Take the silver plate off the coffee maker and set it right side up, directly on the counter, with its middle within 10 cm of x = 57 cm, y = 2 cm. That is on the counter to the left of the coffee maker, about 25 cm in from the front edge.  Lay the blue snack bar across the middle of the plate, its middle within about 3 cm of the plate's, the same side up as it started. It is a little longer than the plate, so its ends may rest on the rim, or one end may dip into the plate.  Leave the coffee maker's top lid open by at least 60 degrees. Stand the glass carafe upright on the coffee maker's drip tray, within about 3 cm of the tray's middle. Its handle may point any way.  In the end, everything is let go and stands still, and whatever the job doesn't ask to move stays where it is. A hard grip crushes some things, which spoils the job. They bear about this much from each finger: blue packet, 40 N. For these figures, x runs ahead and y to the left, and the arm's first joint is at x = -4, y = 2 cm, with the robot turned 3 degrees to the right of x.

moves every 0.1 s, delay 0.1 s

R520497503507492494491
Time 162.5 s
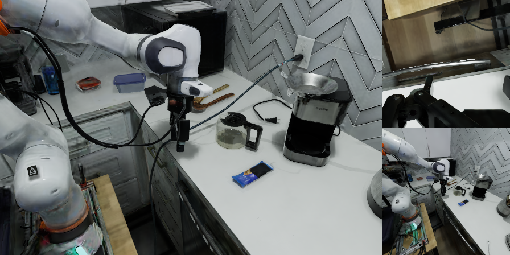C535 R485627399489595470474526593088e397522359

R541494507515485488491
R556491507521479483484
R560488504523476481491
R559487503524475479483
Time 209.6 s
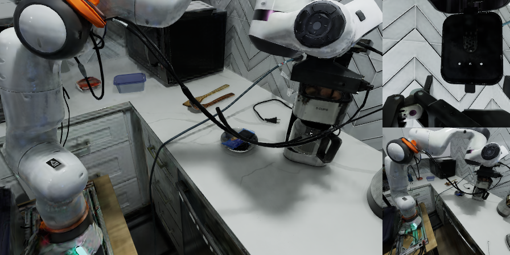C535 R595555418555534576419500559088e441528374

hold
hold
hold
hold
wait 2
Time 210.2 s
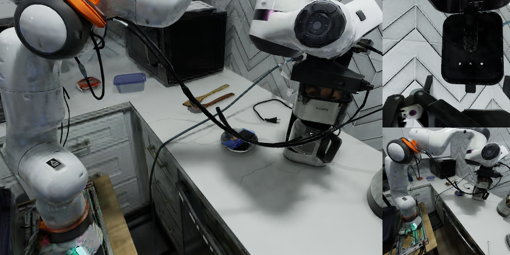C535 R595555418555534576419500559088e441529374

done
